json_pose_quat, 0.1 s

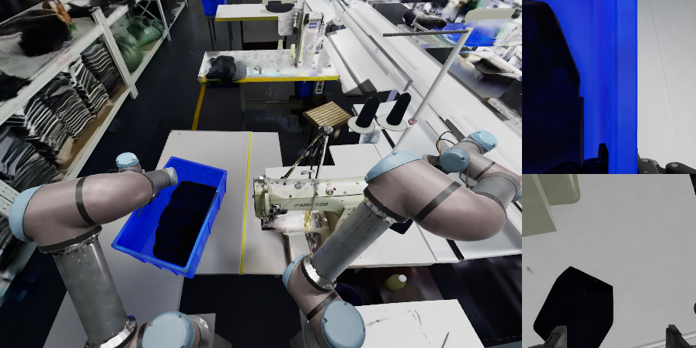R 519 -716 345, 16 20 -97, 97 -20 12, 88. L 597 543 187, 2 12 -99, 27 95 12, 20. Camera -69 -17 1158, 64 -2 -77, -5 -100 -1
{"right": {"position": [0.519, -0.716, 0.345], "rotation": [0.025, -0.765, -0.632, -0.126], "gripper": 0.088}, "left": {"position": [0.597, 0.543, 0.187], "rotation": [0.000, -0.137, -0.989, -0.062], "gripper": 0.020}}

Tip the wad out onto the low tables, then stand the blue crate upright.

{"right": {"gripper": 0.087}, "left": {"position": [0.611, 0.523, 0.269], "rotation": [-0.025, -0.145, -0.968, -0.205], "gripper": 0.000}}
